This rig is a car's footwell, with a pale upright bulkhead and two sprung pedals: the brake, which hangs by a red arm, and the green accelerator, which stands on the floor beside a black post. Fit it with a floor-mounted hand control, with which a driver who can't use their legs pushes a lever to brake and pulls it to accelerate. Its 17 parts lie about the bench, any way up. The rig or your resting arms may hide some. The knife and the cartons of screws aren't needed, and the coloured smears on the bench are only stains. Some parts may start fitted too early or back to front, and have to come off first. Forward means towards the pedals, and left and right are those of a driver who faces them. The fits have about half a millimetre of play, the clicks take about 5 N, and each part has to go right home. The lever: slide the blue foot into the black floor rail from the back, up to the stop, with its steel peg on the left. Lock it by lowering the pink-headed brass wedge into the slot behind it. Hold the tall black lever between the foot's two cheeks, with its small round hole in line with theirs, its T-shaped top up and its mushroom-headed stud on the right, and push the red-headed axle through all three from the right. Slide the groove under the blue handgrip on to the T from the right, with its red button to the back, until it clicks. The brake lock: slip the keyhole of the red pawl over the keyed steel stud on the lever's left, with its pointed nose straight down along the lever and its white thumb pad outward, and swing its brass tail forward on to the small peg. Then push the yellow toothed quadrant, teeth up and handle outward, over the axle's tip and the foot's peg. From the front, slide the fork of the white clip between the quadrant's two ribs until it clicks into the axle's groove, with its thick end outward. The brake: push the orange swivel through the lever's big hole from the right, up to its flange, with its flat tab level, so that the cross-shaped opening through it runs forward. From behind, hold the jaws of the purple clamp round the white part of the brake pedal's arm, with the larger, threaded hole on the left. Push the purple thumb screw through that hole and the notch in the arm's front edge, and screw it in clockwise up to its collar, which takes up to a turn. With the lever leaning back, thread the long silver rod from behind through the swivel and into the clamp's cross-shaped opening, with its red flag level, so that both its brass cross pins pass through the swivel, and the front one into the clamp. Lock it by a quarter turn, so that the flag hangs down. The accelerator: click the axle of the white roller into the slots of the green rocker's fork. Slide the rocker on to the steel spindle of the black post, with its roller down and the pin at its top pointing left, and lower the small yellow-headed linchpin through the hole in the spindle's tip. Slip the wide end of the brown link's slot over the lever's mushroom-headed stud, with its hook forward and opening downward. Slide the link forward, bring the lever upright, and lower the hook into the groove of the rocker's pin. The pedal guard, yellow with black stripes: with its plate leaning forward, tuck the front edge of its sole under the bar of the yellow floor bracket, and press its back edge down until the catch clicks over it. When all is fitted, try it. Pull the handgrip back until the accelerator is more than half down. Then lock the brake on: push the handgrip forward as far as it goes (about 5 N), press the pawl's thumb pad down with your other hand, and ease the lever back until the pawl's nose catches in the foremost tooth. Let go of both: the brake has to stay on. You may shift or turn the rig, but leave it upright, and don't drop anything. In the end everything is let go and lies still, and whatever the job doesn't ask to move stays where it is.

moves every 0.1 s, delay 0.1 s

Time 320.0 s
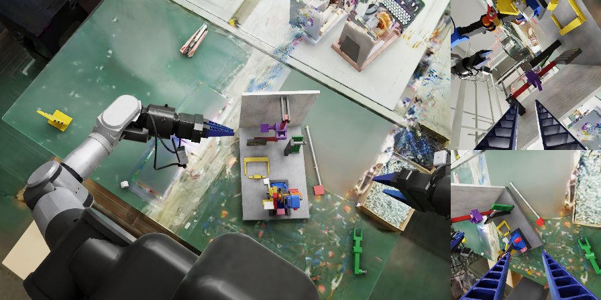C574 R592725292462585536574551457049e599669211 L500734329595525483493575566027e402699285

R476538500501479482500 L462484480518515513500
R475537500501479482500 L469487483515512511500
R475537501502479482500 L475489487513510508500
R475536501502479482500 L481493489509508506500
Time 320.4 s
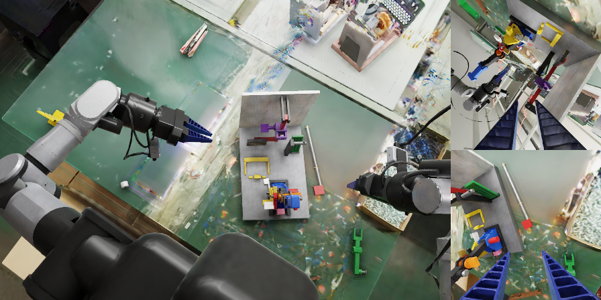C574 R583741293478593528595528483049e597674213 L487728322586544474496556582027e392687285

R476535500501480483500 L485494492507505505500e492491496
R479530500501483486500 L488497494505504504500e495496495
R483525501501486489500 L491496495504503503500
R488520502501491493500 L495499497502502502500
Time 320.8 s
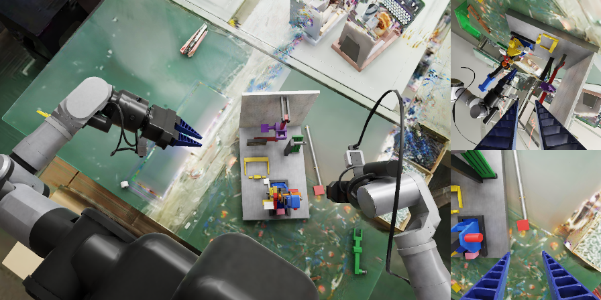C574 R575754293492596525600506507049e594679216 L482726320582550473499549587027e388683284

R491518503500494495500 L498500499
R494514503500496496500
R496511503500497498500
R498506502
